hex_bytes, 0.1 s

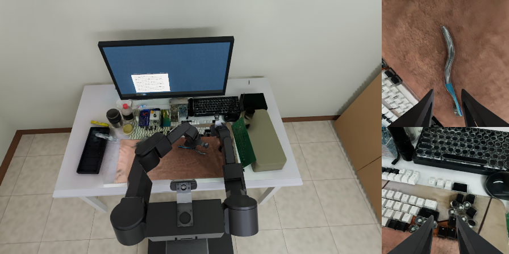R 141 1219 802, -19 67 72, 97 0 26, 30. L 2 1230 668, 8 99 7, -48 10 -87, 36. Camera 1294, -1 84 55, 100 1 0

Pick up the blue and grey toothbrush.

800800800800800800B5180B80C8727F98087FAA52
